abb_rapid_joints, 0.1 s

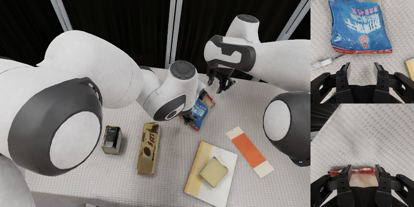R joints -3 47 11 -84 -2 124 8, 690 -162 57, -10 9 -99, -73 -69 1, 45. L joints -2 27 -25 -126 23 157 -50, 514 -26 62, 11 -8 -99, -62 -78 0, 45. Camera 85 25 831, 53 7 -85, 13 -99 0
T_ROB_R: MoveAbsJ [-3.1,46.7,10.9,-83.7,-2.5,124.3,8.1], vmax, fine, tool0;
T_ROB_R: g_MoveTo 45.1;
T_ROB_L: MoveAbsJ [-1.8,26.5,-24.5,-126.1,22.8,156.6,-50.2], vmax, fine, tool0;
T_ROB_L: g_MoveTo 44.6;

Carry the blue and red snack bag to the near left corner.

T_ROB_R: MoveAbsJ [-2.7,49.3,10.7,-82.3,-2.8,125.4,8.2], vmax, fine, tool0;
T_ROB_R: g_MoveTo 45.0;
T_ROB_L: MoveAbsJ [-3.7,29.9,-22.1,-125.1,24.4,159.1,-51.3], vmax, fine, tool0;
